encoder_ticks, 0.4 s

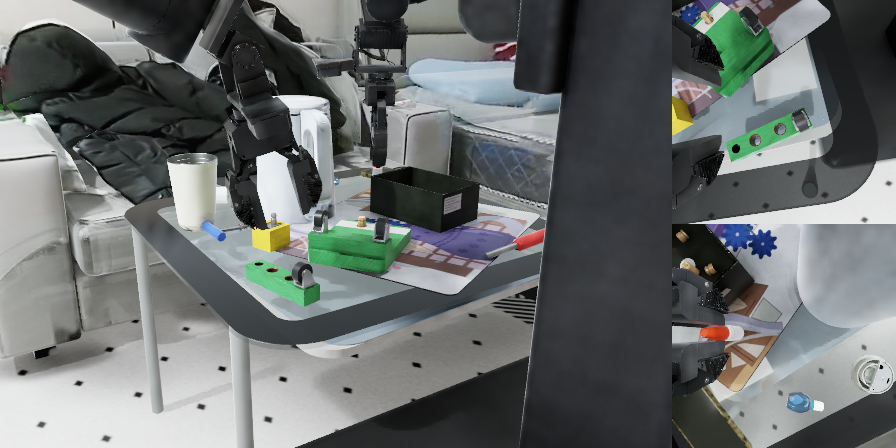R joints -74 -22 94 -67 -44 68 31, 498 -170 85, 0 1 -100, 87 -50 0, 18. L joints -39 67 -73 -118 -60 -41 -46, 246 177 93, 2 -27 -96, 21 94 -26, 55. Camera -527 573 387, 80 -50 -33, -53 -85 0
1202,1795,3117,1281,1545,2816,2395,18,1600,2808,1218,701,1363,1581,1529,55

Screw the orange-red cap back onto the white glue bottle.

1217,1815,3127,1319,1557,2801,2396,0,1653,2800,1206,659,1457,1761,1343,55
